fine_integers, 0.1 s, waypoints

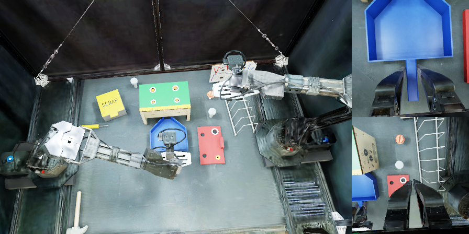R 135 -244 211, 31 -2 -95, -2 -100 1, 0. L -14 -4 31, 51 0 -86, -1 -100 -1, 20. Camera -287 -20 983, 42 -2 -91, -9 -100 -2
13528,-24440,21117,30896,-344,4914,0,-1421,-386,3125,-30288,120,-8210,2012

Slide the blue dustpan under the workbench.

13444,-24482,21168,30884,-325,4975,0,4643,92,3125,-30213,294,-8126,0
